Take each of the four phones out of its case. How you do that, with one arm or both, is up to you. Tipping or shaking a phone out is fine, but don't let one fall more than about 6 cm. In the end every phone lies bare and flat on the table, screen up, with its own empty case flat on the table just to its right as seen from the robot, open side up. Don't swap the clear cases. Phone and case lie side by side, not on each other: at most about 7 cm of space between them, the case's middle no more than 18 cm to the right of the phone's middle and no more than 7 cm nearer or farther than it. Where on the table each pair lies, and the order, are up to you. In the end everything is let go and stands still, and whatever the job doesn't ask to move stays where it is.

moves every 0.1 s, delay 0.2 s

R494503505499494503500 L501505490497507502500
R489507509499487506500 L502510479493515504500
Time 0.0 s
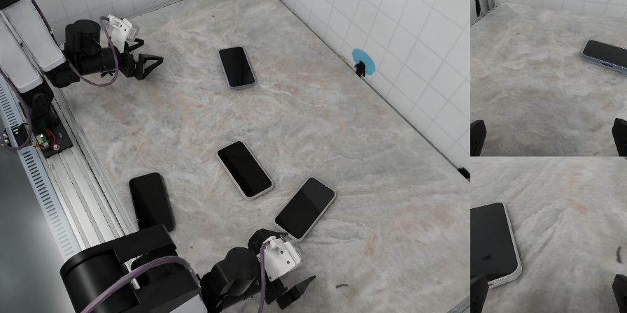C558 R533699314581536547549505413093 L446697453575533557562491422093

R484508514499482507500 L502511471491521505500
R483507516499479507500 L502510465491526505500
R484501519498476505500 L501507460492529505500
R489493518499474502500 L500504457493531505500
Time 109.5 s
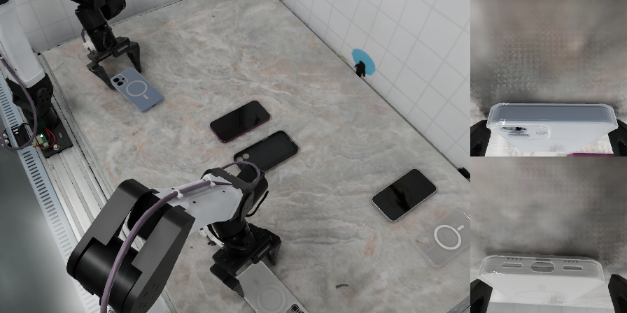C558 R512709304534587463572502569083 L428710438534587464572500570083

R500515500503500503490 L500513499502500503490
R500518500502500503490 L500517498502500503490
R499521500501500502495 L500520498501500502495
R499521499500500502495 L500520498501500502495
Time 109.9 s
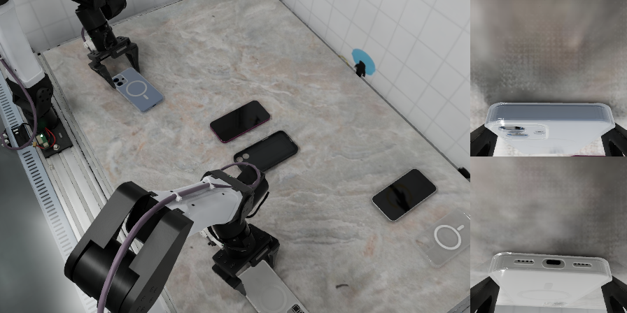C558 R512709304533587464572501569076 L428710438534588466572499570075

R499520499501500502495 L500520497500500502495
R500508501500500501514 L501508498499500501514
R500497501498500499500 L501496498497500499505
R500495501 L500497498
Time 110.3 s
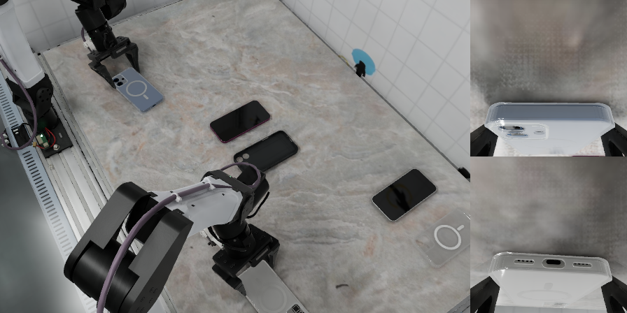C558 R512710304534587465572500569080 L428710438535587466571499570079

R500495501498500500495 L500498499
R500496501498500500495 L499498499
R500496501 L500498499
R500496501 L500498499
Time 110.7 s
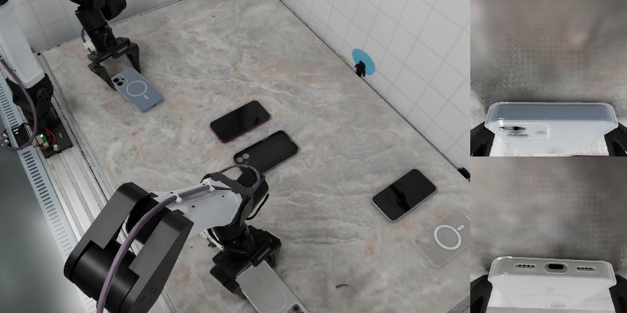C558 R512710304534587464572500569085 L428710438534587466571499570080

R500496501 L500498499
R500496501 L499498500
R500496501498500500495 L499498500498501500495
R500496501498500500495 L500498500499501500495
R500496501498500500490 L500499500499501500490
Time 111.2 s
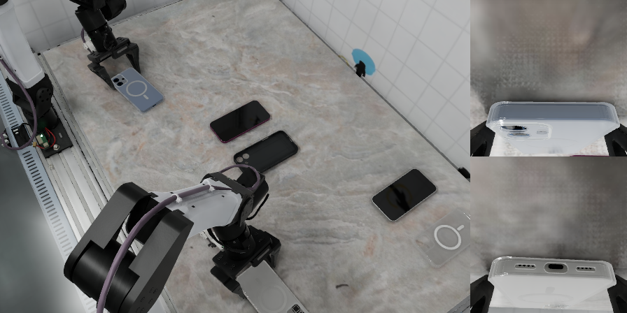C558 R512710304534587464572500569083 L428710438534587465571500570078

R500496501498500500490 L500499499499501500490
R500497500498500500490 L500499499499501500490
R500498499498500500495 L500499500499501500495
R500499499498500500495 L500499500499501500495
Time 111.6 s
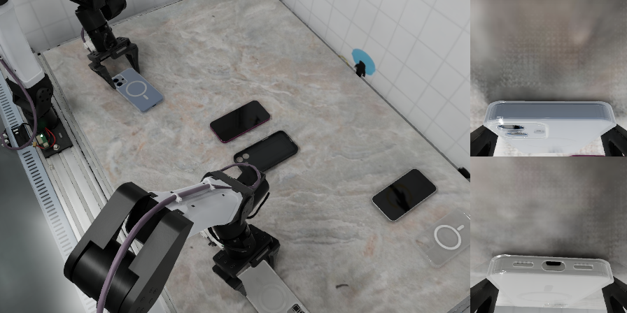C558 R512709304534587464572501569077 L428710438534587465571500570075

R504499506501500498495 L504499506502501498495
R508499512505500496505 L508498512505501496505
R502497504500500499500 L502496504501501499500
R496495494496500501500 L497494496497500501500
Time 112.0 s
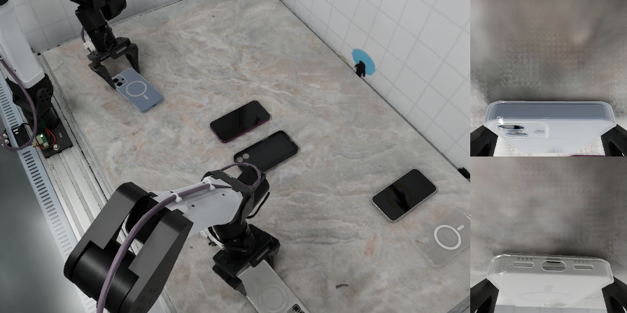C558 R512709304534587464572500569077 L428710438534587465571500570075

R501496502500500499500 L502494504501500499500
R507497511505500496500 L507495513505501496500
R502496504501500498500 L502493504501501498500
R497494496497500501500 L498491496497501501500
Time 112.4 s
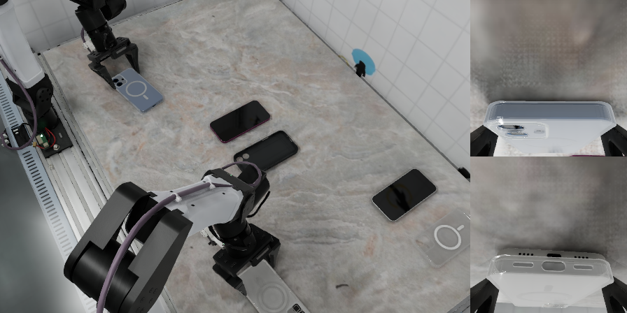C558 R512708304533587463572501569077 L428710438534587465571500570075

R496494495497500501500 L498490495497501501500
R499491499499500500500 L500487500499501499500
R503489505502500498500 L504485506502501497500
R502479504 L505474505502501497500
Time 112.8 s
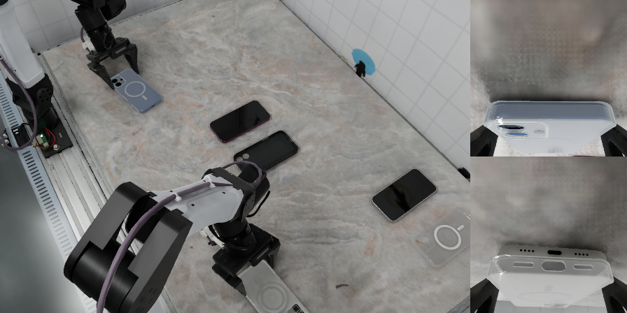C558 R512707304532587462572503569077 L427709437532587464571503570075

R501470501501500499500 L505465503501501497500
R499475499 L504469501500501497500
R498485497 L503478498498500497500
R496495495 L502488496497500498500
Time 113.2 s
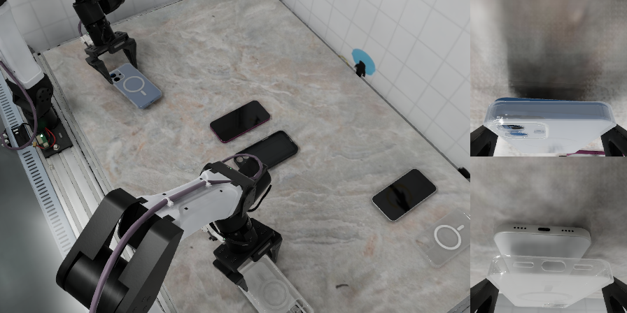C558 R513700306534587465572499569077 L428703439533588467571500570075

R497498496 L502491497497500498500
R498498498 L504491499499500497500
R499498499 L505492501499500497500
R499498499 L505492501499501497500
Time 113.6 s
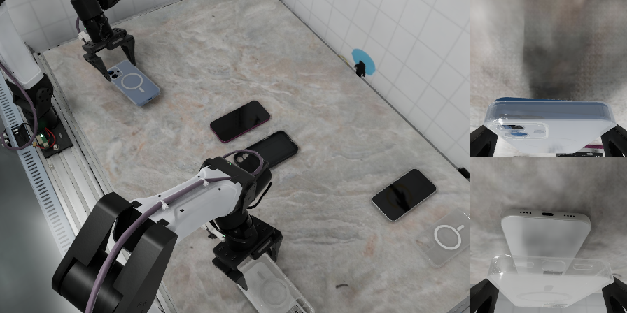C558 R512700304533587463572502569077 L427702437532588465571502570075

L505492501499500496500
L505492501499500497500
L505492501500500496500
L505492501500501496500
L505492502499500496500
L505492501500500496500
L505492501500501496500
L505492501500501496500
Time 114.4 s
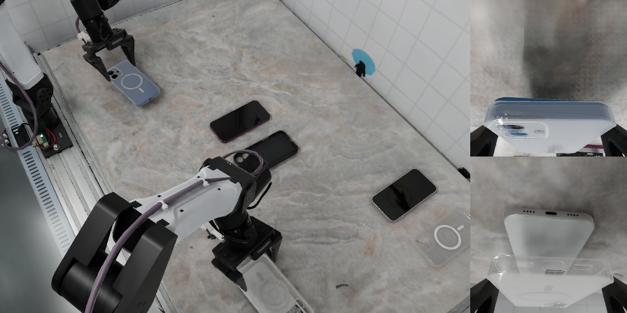C558 R512699304533587463572502569077 L427702437532588465571502570075

L505492501499501496500
L505492501500501496500
L505505503501501495500
L504518505502501494500
L504518506502501494500
L505521507502501494500
L508522508503501494500
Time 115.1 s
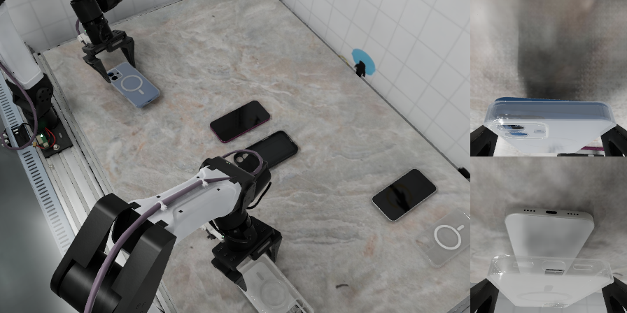C558 R512699304533587463572502569077 L426705436532588465571502570075

L507525507502501495500
L507524506501501495500
L507519507502501495500
L507518506502501496514
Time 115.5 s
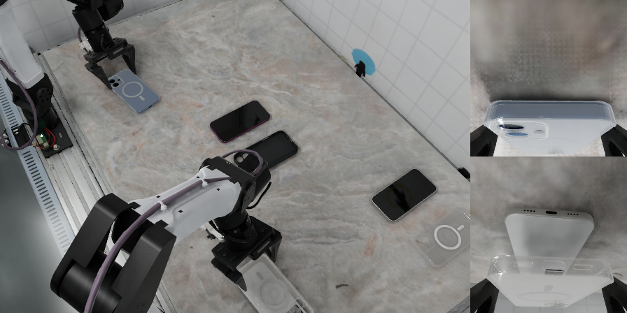C558 R512699304533587463572502569077 L426709437533588465571501570075

L506518506502501496513
L504517506502501498508
L502517506
L501517505
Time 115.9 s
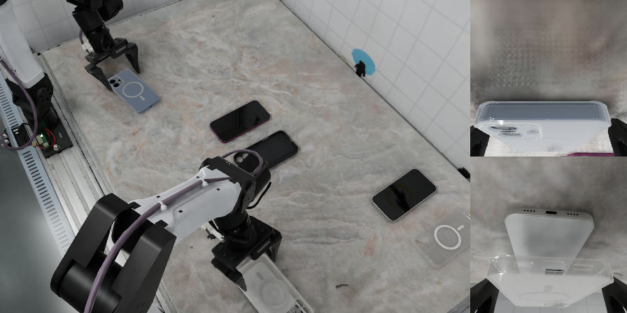C558 R512699304533587463572502569077 L427710437536586465571499571087

L501517505
L500507502500501500500
L498498500499501501500
L499498501
hold
L500499502
L500499502
L500499502
L500499502
L500499502
L500499501
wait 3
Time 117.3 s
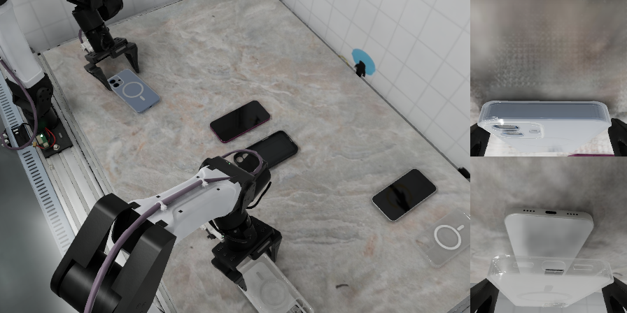C558 R512699304533587463572502569077 L427710437535587465571500570087

hold
hold
L501500501500501500495
L500500500500501500495
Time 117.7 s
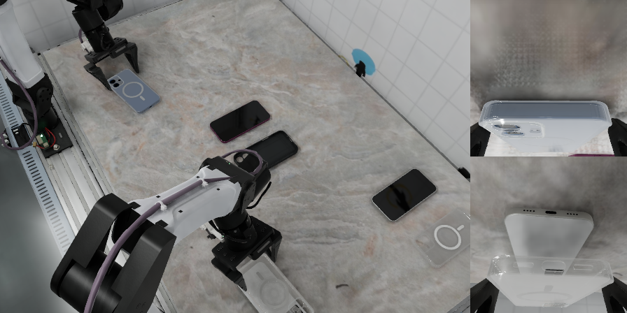C558 R512699304533587463572502569077 L427709437535587465572500570087

L500500500499501500490
L500501500499500500490
L501508501501500501490
L502515501503500502490
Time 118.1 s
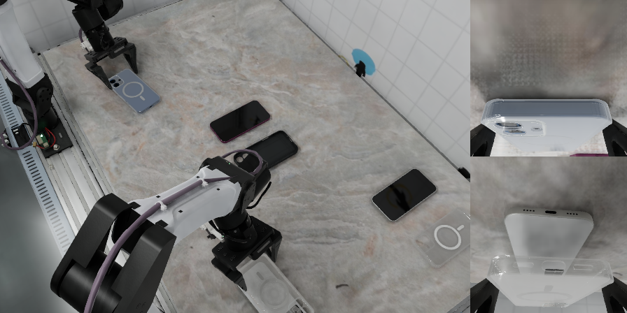C558 R512699304533587463572502569077 L426709437534587464572500569075

L501519502503500502495
L502523502503500501495
L502522501503500501495
L501522500502500502505
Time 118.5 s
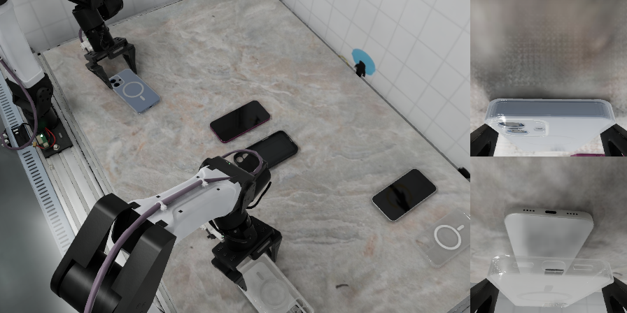C558 R512699304533587463572502569077 L426709437534587464572500569075

L501511500501500500514
L501499500499500499505
L502498500
hold
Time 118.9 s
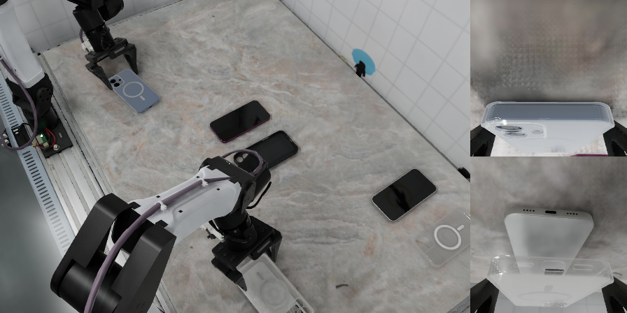C558 R512699304533587463572502569077 L427710437534587464573500569084

hold
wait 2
L500500500500499500495
L500500500500499500495
L500500501500499500490
